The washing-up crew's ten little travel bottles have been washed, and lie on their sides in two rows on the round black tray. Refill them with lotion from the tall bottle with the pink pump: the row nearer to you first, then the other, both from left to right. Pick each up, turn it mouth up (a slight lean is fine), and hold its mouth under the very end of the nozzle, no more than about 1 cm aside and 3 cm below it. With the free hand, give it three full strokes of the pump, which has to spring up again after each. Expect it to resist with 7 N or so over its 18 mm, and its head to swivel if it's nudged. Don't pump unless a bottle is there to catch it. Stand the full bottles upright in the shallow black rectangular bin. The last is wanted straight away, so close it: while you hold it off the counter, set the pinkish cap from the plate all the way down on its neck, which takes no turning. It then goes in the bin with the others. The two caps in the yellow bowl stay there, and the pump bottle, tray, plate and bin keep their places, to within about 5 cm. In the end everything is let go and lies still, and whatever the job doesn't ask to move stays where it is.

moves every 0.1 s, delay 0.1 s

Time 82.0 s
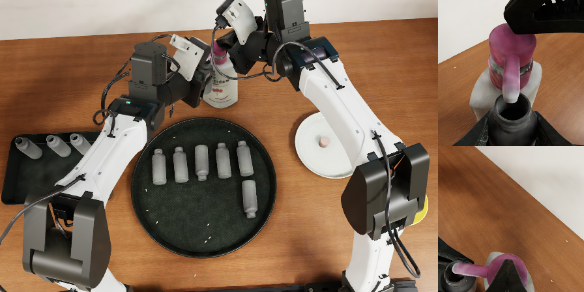C567 R493661371428551547555501583000 L489673362556549567579494438030

R512589491481505488500
R513588490480505488500
R507552494486503492500
R502515498493501497500
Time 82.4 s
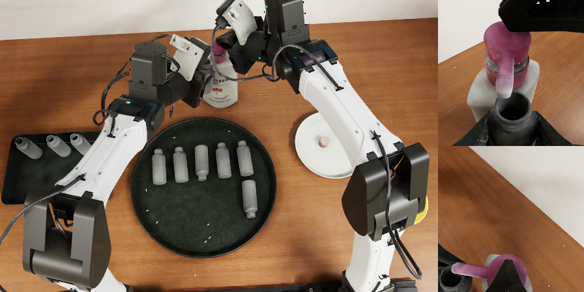C567 R493660371428549548555499583000 L489673362556549567579494438030

R500498498496500498500
R498478500501500500500
R498486501
hold
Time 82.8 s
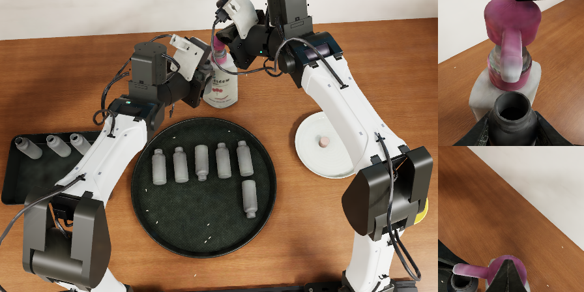C567 R493655371428550548555500583000 L489673362556549567579494438030

R501526501495502497500
R504548501491503495500
R507571498487504492500
R511593494482505489500
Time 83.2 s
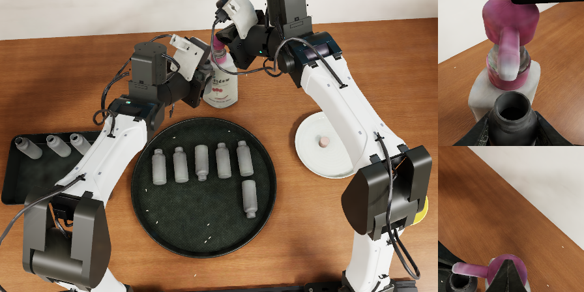C567 R493657371428550548555499583000 L489673362556549567579494438030

R512598491479505488500
R512592492481505488500
R513588491481505488500
R513588490480505488500
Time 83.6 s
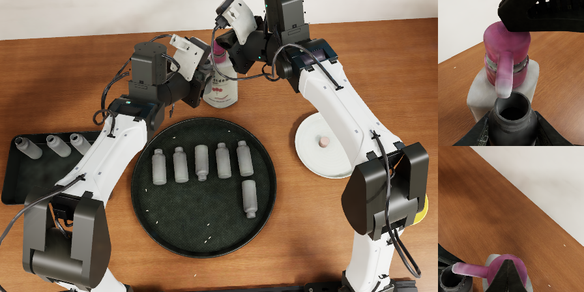C567 R493660372428549548555499584000 L489673362556549567579494438030

R513588490479505488500
R513588491479505488500
R513588491479505488500
R513588491479505488500
R512588491479505488500
R512588491479505488500
R513588491479505488500
R513588491479505488500
R507551495487503492500
R502515498494501496500
R500500498496501498500
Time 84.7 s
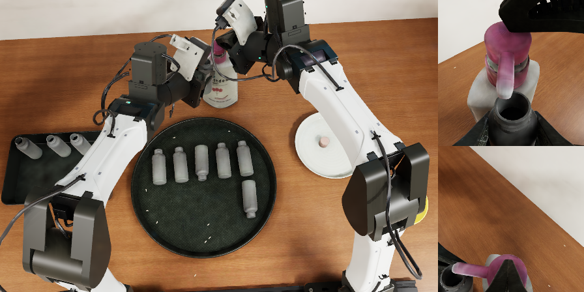C567 R493661371428550548555500584000 L489673362556549567579494438030

R498482500500500500500
R499485501
R499494500
R498497502 L491500490
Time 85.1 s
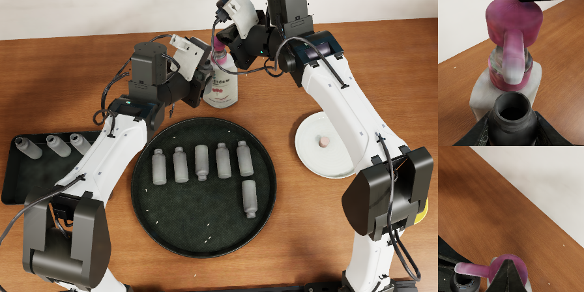C567 R493656370428552546555501584000 L489673362556549567579494438030

R498495502 L482500480
R499495501 L464504469502490501490
R499497501 L449503463504481501490
R499497501 L440504467505470502490
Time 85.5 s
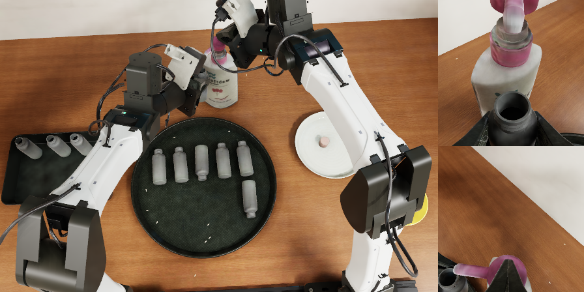C567 R493655371428552547555501584000 L484675357553549569581495441030

R499497501 L437509473505463502490
L435516477503458502490
L432520477502455502490
L430519477503454502490
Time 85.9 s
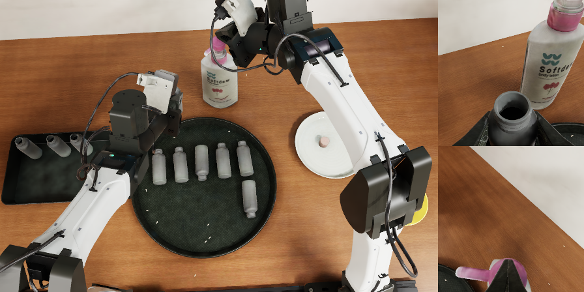C567 R493654371428551547555501584000 L468676349526544586596500471030

L431517475504454502490
L432517472504454502490
L432516470505453502490
L432515469505453502490
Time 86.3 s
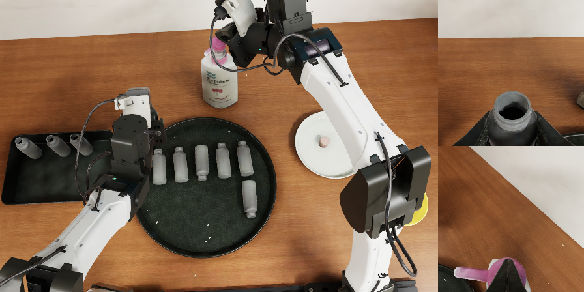C567 R493655371428552547555500583000 L450681344486540591599503514030

L431515467506453502490
L432522467505453503490
L433531465503454503490
L444544469502461503490
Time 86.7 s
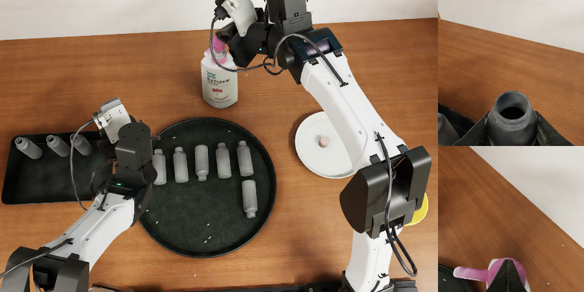C567 R493655371428552547555500583000 L433684339448533579584502554030

L451552472502468502490
L466554478499479502490
L477550482497487502490
L485536487497492502490
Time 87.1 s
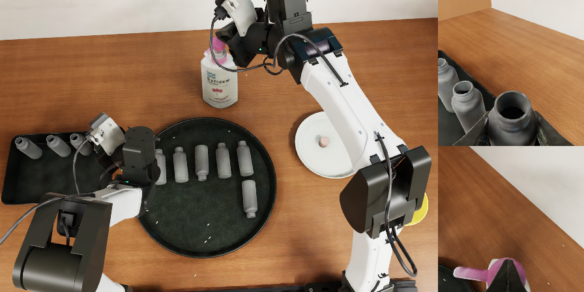C567 R493655371428552547555500583000 L422696336428527564566498575030

L488537488492496502490
L491523489494498501490
L492512489496498501490
L493508490497498501490
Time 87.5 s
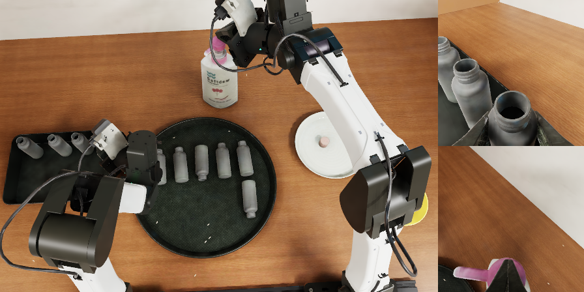C567 R493655371428552547555500583000 L421704336425528560563500578030

L493508490497498501490
L493507490497498501490
L493507489497498501490
L493506490497498501490
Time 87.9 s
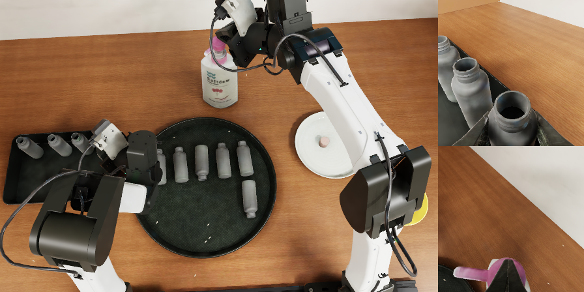C567 R493655371428552547555500583000 L420705335425528560563500578030

L495504492
L497502495
L498501497
L499500498
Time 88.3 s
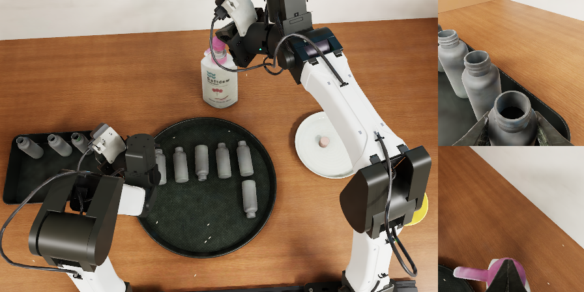C567 R493655371428552547555500583000 L419706333425529559562502578030

hold
hold
hold
hold
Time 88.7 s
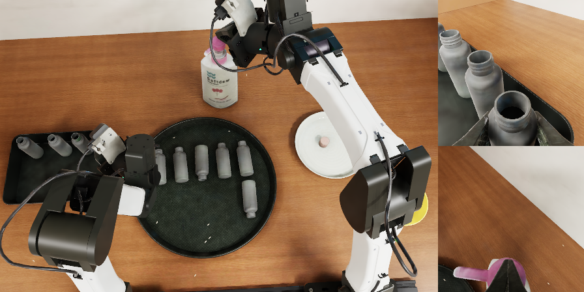C567 R493655371428552547555500583000 L419706333424529558561502579030

hold
L500500501500501500532
L500500501500501499532
L500500501500501500524
hold
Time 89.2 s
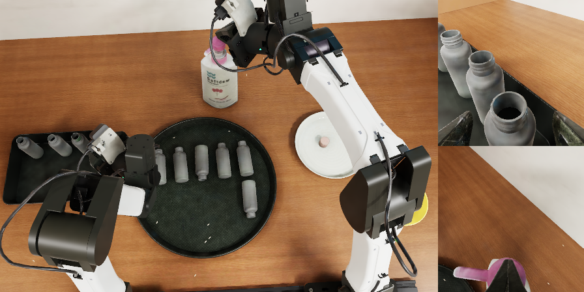C567 R493655371428552547555500583000 L419706333424529558561502579060

hold
hold
hold
hold
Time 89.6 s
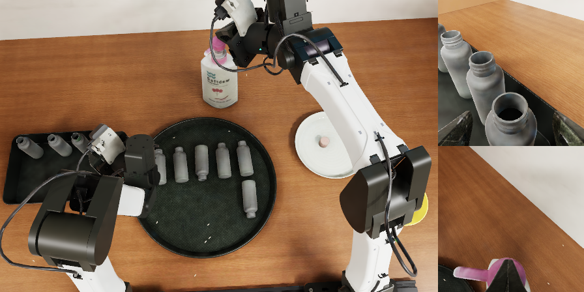C567 R493655371428552547555500583000 L419706333424529558561503579060

L506490496
L511479492
L524463486497505504500
L536449484497510507500
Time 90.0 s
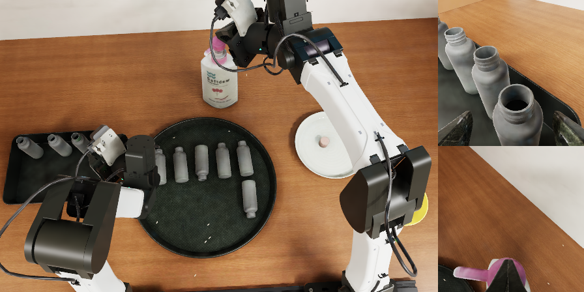C567 R493655371428552547555500583000 L420705331425532558563508577060

L543460482487520516500
L545476483479528524500
L546491482471533532500
L549497483467537536500
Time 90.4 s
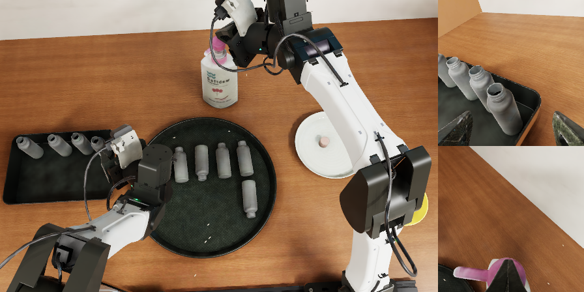C567 R493655371428552547555500583000 L436695324437531571577534554060

L551497484467540537494
L552497485468541536494
L553498485469542536500
L555498486471543534500
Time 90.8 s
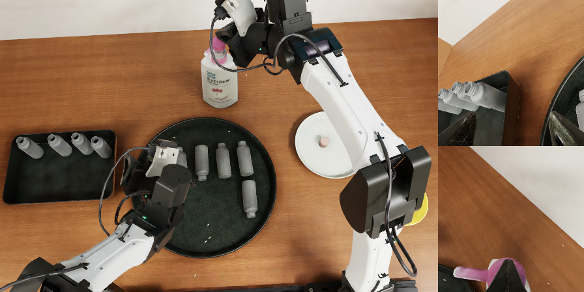C567 R493655371428552547555500583000 L449697319454540579572570507055

L558495489473544532500
L561489492476545530500
L563488492477546529500
L563490490478546528500
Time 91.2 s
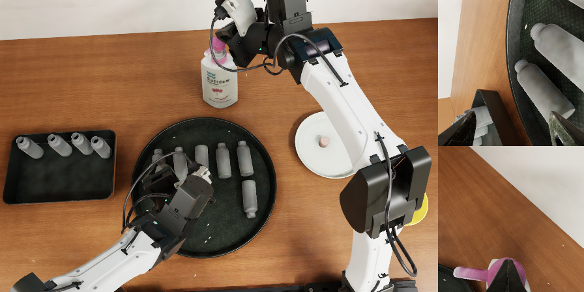C567 R493655371428552547555500583000 L464701312472557577532581451055

L563493489478547528495
L563499487477548529495
L563502486477549529500
L564502485477551528500
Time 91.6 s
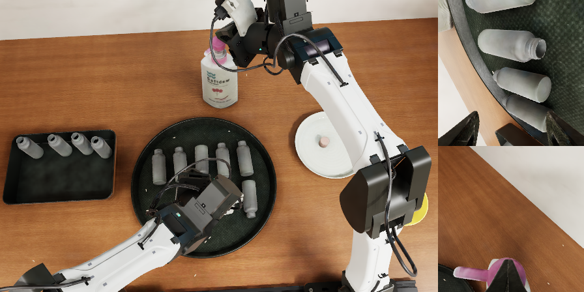C567 R493655371428552547555500583000 L480702307486573567478564426050

L563504484478552527500
L563505482478553526500
L558506482480550524500
L555506484481548521500
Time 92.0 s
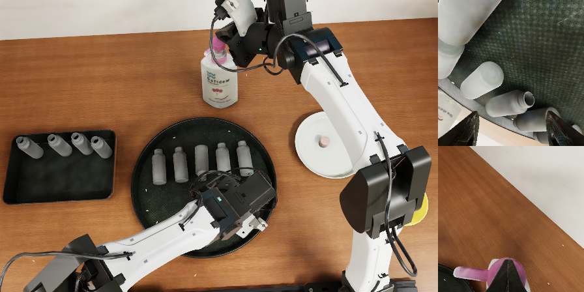C567 R493655371428552547555500583000 L498706301491588547422524442050

L547505486485541516500
L541504487487536513500
L531501489490527509500
L526499492493521506500
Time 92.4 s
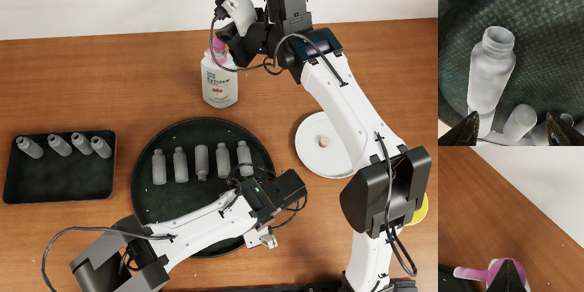C567 R493655371428552547555500583000 L507709299490592537405502469050

L519497494496513502500
L514496495497508500500
L511495496498505499500
L510495497499503499500
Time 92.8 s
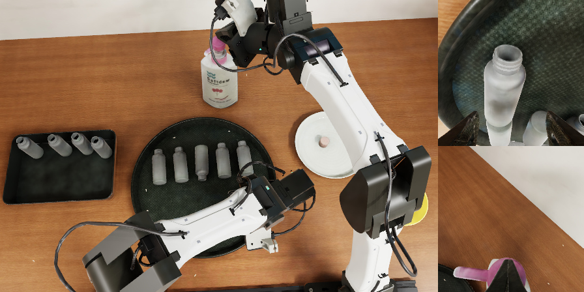C567 R493655371428552547555500583000 L510709298491594534402497481050

L510495498
L510494498
L508496498
L505498498
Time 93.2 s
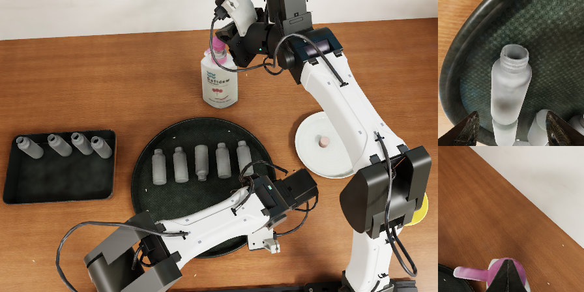C567 R493655371428552547555500583000 L512708298492594534402498483050

L502500499
hold
hold
hold
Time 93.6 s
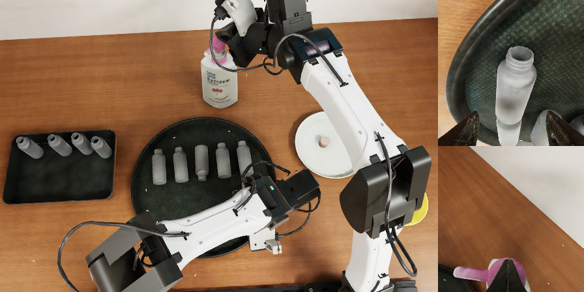C567 R493655371428552547555500583000 L513708297492594533401498483050

L498507497500501500500
L495514494500502500500
L493524493
L491531492499502502500
L492528494
L492526495498501503500
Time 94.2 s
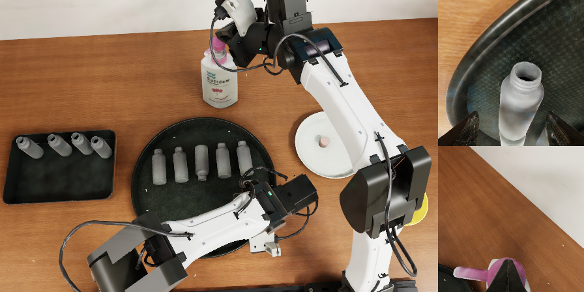C567 R493655371428552547555500583000 L514713297495594535401500485050

L492519495499501503500
L492513496
L492509496
L492508497
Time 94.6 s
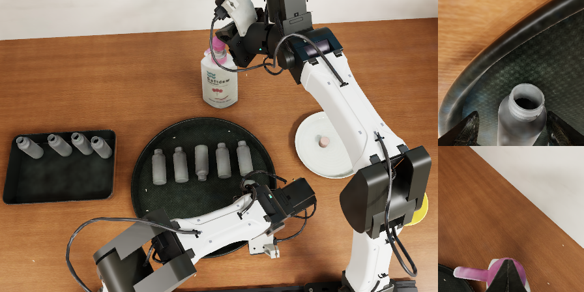C567 R493655371428552547555500583000 L514717296494594534401499485050

L492508497
L492508497
L493506497
L496503499
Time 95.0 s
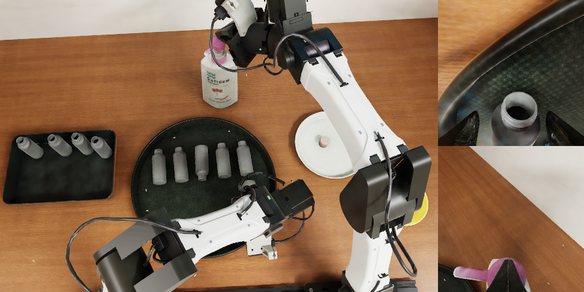C567 R493655371428552547555500583000 L512718295493594533401498486050

L498501500
hold
hold
L500500500500500500460
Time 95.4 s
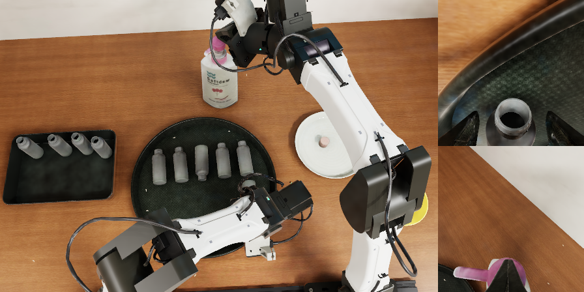C567 R493655371428552547555500583000 L512719295493594533401497486050

L500500500500500500460
L500500500500500500469
L500500500500500500469
L500500500500500500469
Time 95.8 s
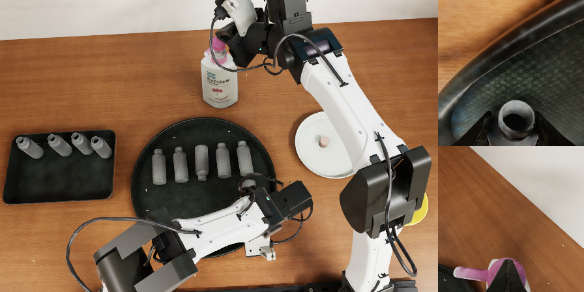C567 R493655371428552547555500583000 L512719295493594533401497486031

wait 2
L500486500
L500473500
L496455512499488490490
L498438527500477479490
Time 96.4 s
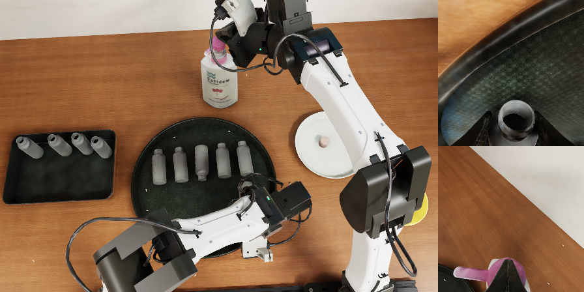C567 R493655371428552547555500583000 L509718294489594531401493486031

L495436541500462467490
L490444547498454462490
L485456545495450461490
L486460544494449459490
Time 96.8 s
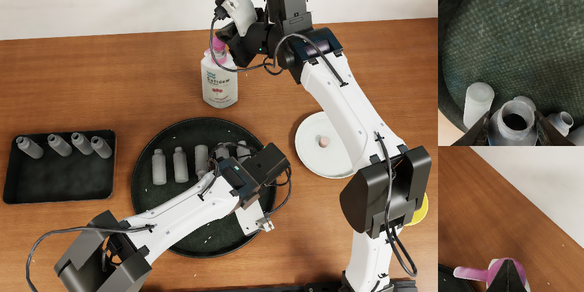C567 R493655371428552547555500583000 L503704305503596529414517451031

L486459542494449458490
L485458540493449458490
L482458541491451457490
L480459542490453455490
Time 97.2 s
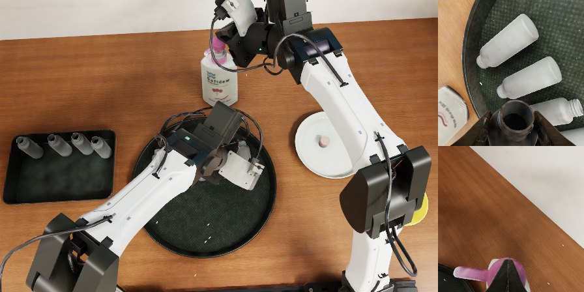C567 R493655371428552547555500583000 L495695322525591534470541414031

L480456545490455453490
L481452545490457452490
L482451545490459452490
L483449546490460452490
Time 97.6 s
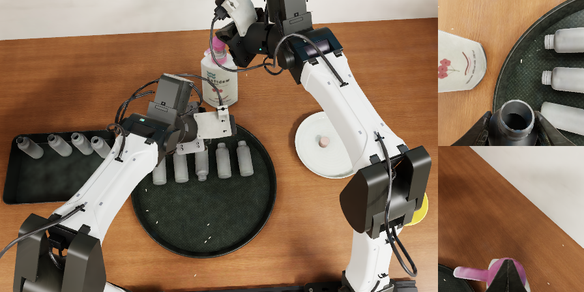C567 R493655371428552547555500583000 L487688336541580544524537410031

L493451548491464455490
L502457550491468458490
L512470544490475466490
L516479538491481473490
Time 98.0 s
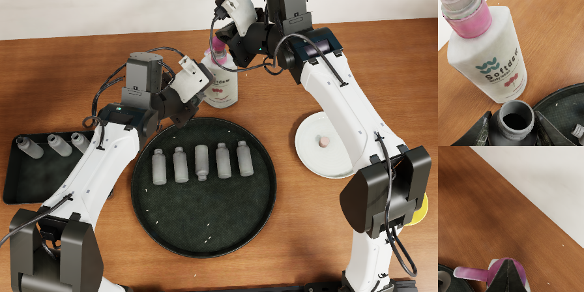C567 R493655371428552547555500583000 L485677352551563559566515426031

L515481530494487481490
L513481523497491486490
L511481515499495491490
L507482510501497494490
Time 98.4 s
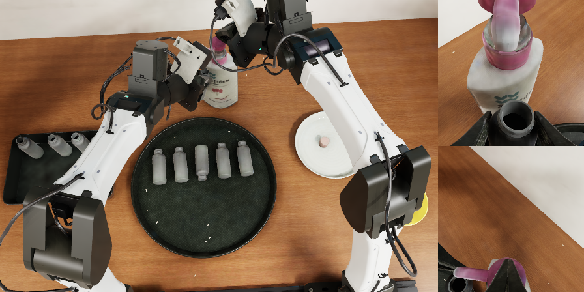C567 R493655371428552547555500583000 L488676360553558561577497436031

L504483508502498496490
L503484507503498497490
L503484508503499497490
L503484507503499498490
